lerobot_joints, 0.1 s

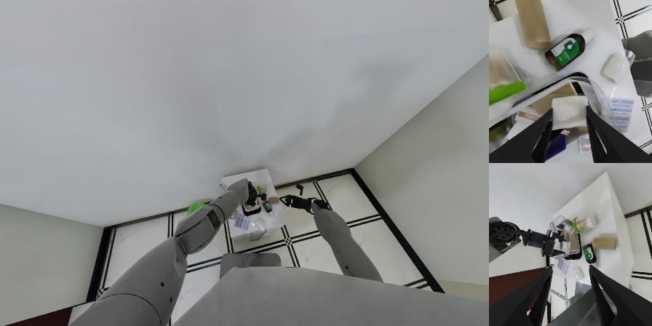R joints 10 -21 9 81 -45 -44 24, 454 -187 202, 41 67 -62, 9 -71 -70, 58. L joints 30 6 -62 -34 -25 5 53, 480 -10 65, -17 -27 -95, -97 21 11, 50. Torso joints -65. Base. Camera 160 58 1074, 54 -1 -84, 0 -100 0
{"right_j1.pos": 10.3, "right_j2.pos": -21.0, "right_j3.pos": 8.6, "right_j4.pos": 80.8, "right_j5.pos": -44.9, "right_j6.pos": -43.6, "right_j7.pos": 24.0, "right_grip.pos": 65, "left_j1.pos": 29.9, "left_j2.pos": 6.1, "left_j3.pos": -61.8, "left_j4.pos": -34.1, "left_j5.pos": -25.4, "left_j6.pos": 4.9, "left_j7.pos": 53.4, "left_grip.pos": 55, "t1.pos": -65.0, "forward.pos": 0.0, "left.pos": 0.0, "turn_left.pos": 0.0}

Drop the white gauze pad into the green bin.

{"right_j1.pos": 10.3, "right_j2.pos": -21.0, "right_j3.pos": 8.6, "right_j4.pos": 80.8, "right_j5.pos": -44.9, "right_j6.pos": -43.6, "right_j7.pos": 24.0, "right_grip.pos": 64, "left_j1.pos": 29.2, "left_j2.pos": 9.4, "left_j3.pos": -61.8, "left_j4.pos": -42.8, "left_j5.pos": -25.4, "left_j6.pos": 9.1, "left_j7.pos": 56.2, "left_grip.pos": 50, "t1.pos": -65.0, "forward.pos": 0.0, "left.pos": 0.0, "turn_left.pos": 0.0}
